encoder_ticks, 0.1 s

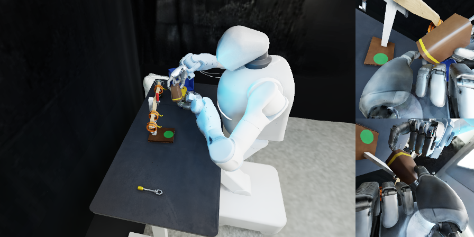R joints 31 -56 66 115 -63 24 -19, 414 -96 278, -12 86 -50, -97 0 25, 46, tips -58 -66 200, -55 -121 201, -27 -76 98, -7 -80 92, 11 -87 83. L joints 57 -43 14 123 123 -2 22, 397 -52 213, 94 -32 -13, -34 -94 -11, 13, tips -44 86 193, -44 108 194, -22 76 100, -3 78 94, 16 85 83. Camera 309 932 973, 7 -74 -67, -100 -10 0
2401,1412,2800,3356,1328,2319,1834,46,-58,-66,200,-55,-121,201,-27,-76,98,-7,-80,92,11,-87,83,2695,1556,2205,3446,3451,2022,2294,13,-44,86,193,-44,108,194,-22,76,100,-3,78,94,16,85,83

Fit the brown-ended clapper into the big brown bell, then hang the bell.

2400,1410,2803,3363,1330,2305,1815,0,-58,-65,200,-55,-121,201,-27,-76,98,-7,-80,92,11,-87,83,2696,1567,2204,3442,3443,2036,2302,0,-44,85,193,-44,108,194,-22,76,100,-3,78,94,16,85,83
